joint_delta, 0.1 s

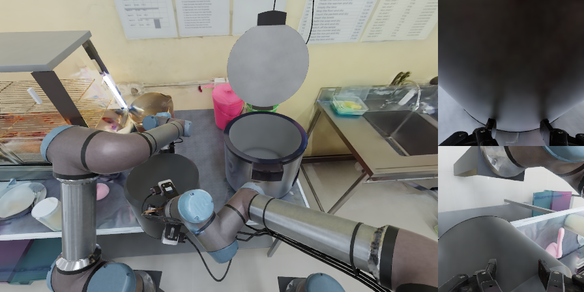R joints 141 -94 126 -158 -82 54, 209 215 244, 27 54 -80, -8 84 54, 59. L joints 78 -54 83 -79 -104 -17, 506 277 72, -66 -11 -75, -19 98 2, 61. Camera -85 -9 916, 69 3 -72, 4 -100 0

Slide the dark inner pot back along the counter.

R499501499500500499501 L500501500502500501499
